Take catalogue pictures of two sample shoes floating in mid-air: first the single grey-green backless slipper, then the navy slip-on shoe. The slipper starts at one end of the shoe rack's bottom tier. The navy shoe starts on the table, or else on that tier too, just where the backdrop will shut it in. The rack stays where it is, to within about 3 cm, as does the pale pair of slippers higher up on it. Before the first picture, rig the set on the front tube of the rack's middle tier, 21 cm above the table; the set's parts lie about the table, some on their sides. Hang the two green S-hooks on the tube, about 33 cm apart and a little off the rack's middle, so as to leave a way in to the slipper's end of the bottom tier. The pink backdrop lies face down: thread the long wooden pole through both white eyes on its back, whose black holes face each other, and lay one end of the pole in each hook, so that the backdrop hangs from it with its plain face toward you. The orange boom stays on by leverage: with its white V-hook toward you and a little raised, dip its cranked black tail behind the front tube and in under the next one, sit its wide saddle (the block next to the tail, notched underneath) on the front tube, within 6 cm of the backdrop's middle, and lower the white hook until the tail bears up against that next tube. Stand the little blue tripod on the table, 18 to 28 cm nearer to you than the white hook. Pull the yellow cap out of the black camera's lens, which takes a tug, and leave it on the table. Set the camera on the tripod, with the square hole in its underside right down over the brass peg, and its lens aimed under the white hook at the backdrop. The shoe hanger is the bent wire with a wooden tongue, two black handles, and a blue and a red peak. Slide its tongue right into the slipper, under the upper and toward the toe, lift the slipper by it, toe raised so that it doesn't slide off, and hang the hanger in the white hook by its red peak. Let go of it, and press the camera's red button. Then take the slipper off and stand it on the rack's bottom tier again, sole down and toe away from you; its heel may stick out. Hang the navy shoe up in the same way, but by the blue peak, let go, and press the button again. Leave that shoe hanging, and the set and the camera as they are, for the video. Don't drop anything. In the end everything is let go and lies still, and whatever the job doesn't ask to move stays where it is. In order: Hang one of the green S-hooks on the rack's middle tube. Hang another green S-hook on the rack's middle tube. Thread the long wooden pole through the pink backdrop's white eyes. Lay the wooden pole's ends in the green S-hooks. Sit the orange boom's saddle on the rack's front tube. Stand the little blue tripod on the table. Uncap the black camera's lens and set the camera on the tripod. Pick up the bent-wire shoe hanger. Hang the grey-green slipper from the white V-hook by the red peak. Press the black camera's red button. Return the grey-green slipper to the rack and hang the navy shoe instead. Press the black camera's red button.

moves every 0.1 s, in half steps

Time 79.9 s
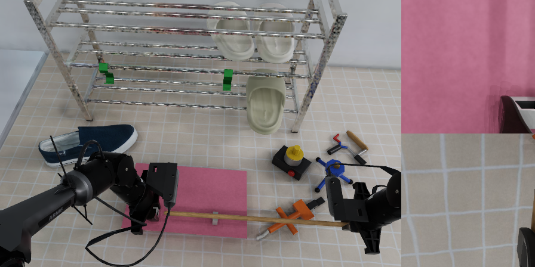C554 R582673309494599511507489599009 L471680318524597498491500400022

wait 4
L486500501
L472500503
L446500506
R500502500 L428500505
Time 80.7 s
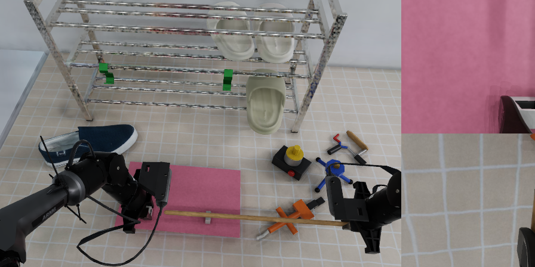C554 R582672309494599512507489599009 L466680319523597499491501400022

R500502500498502500492 L418500502
L418500500
L419500498496502496490
L423500498494502497490
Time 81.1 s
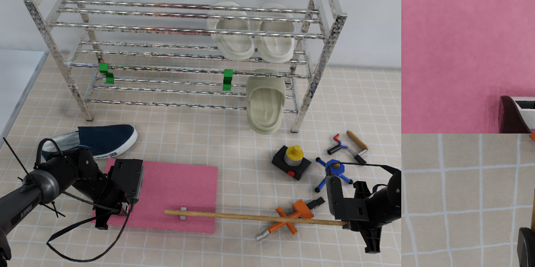C554 R582672309494599512507489599009 L450680321523597500491502400022

L449500495496502496490
R500504498 L459500494496502496490
R500504498 L465500494496500496490
R500504498 L465500494494500497490
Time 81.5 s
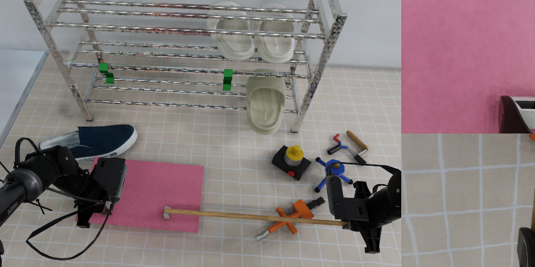C554 R582672309494599512508489599009 L442680322523597500490503401022

R500504498 L473500493494500497490
R500512498 L485500491494500497490
R500518498 L493500495496500496490
R500522498 L497500494496500496490
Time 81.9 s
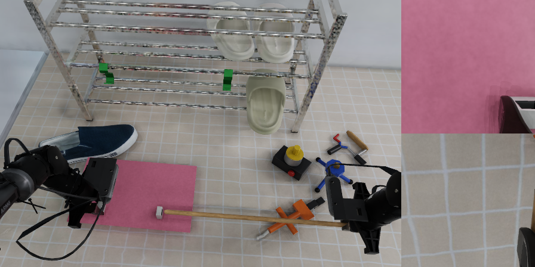C554 R582674308493599510508490599009 L438680322523597500490503401022

R500520500 L500500496496500496490
R500520502 L502500496494500497490
R500520502 L505500493494500497490
R500522502 L506500495494500497490
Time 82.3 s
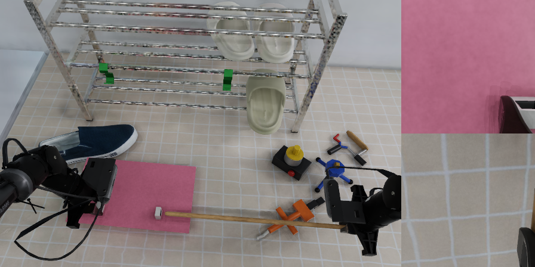C554 R582676308494599510508491599009 L437680321523597500490502401022

R500516502 L506500495496500496490
R500510502 L506500497
R500504502 L506500497
R500504500 L504500500
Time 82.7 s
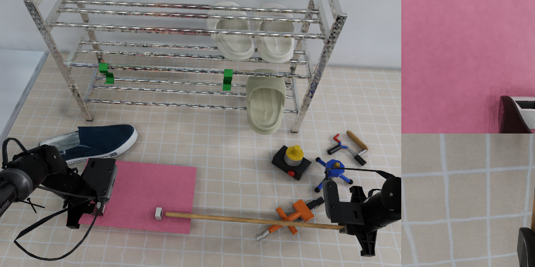C554 R582678308494599510508490599009 L438680321524597499490501401022

hold
hold
hold
hold
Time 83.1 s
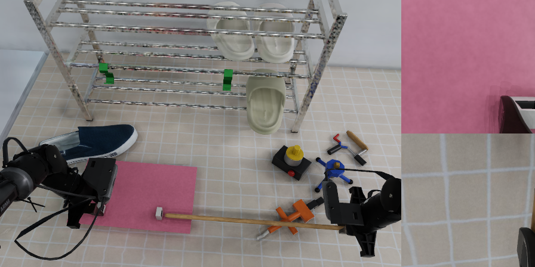C554 R582678308494599510508490599009 L438680321525597498490501401022

hold
R498498500
R496498498502502500492
R492496499 L502500500
R486496499
R482494504
R481494506 L504500500
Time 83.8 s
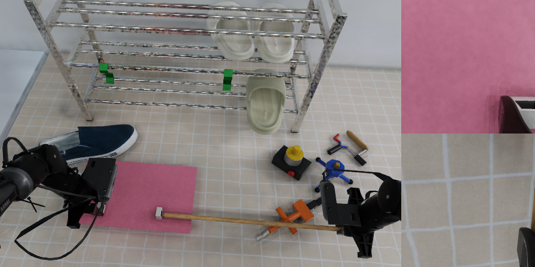C554 R581679308493599510509490599009 L438680321525597498490501401022

R486494505
R486494505 L504500502
R484494506 L506500501
R483494506 L506500501
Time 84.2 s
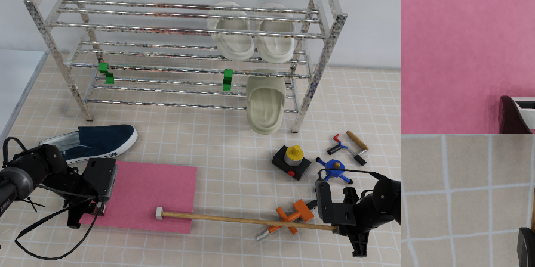C554 R578679308493599510509490599009 L438680321525597498490501401022

R483494508 L510500501
R485494510 L512500503
R485494512 L514500503
R485494514 L513500505500498500490
